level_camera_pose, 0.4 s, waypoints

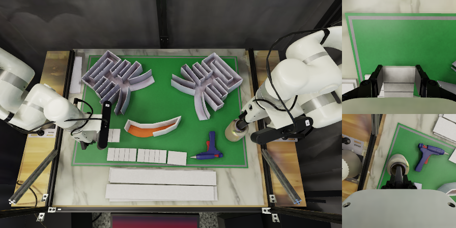R 271 736 249, -1 100 -3, -94 -2 -33, 16. L -332 886 230, 1 100 0, 1 0 100, 54. Camera 970, -1 94 34, 100 1 0
R568684312499600497406498467016 L417722308501600500501500600054

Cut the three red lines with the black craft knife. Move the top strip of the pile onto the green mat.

R568698312500600497405499467000 L440722328500600500499500600042
